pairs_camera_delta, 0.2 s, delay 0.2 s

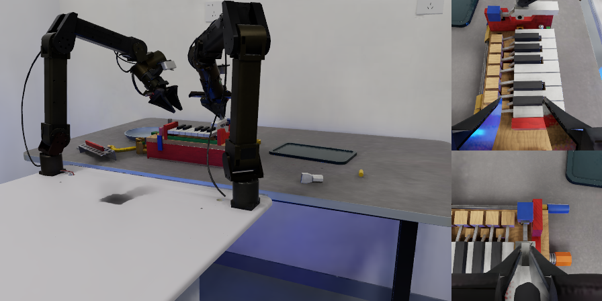R -13 -110 1248, 24 69 68, 90 9 -42, 7. L -165 -136 1319, 65 75 -11, -43 24 -87, 40. Camera 371, -1 -97 -26

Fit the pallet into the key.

R: position x=-2 y=+12 z=+6 rotation rx=+0.1 ry=+0.0 rz=+0.1 grip=-7 | L: position x=+0 y=+0 z=+0 rotation rx=-0.1 ry=+0.0 rz=+0.1 grip=+1
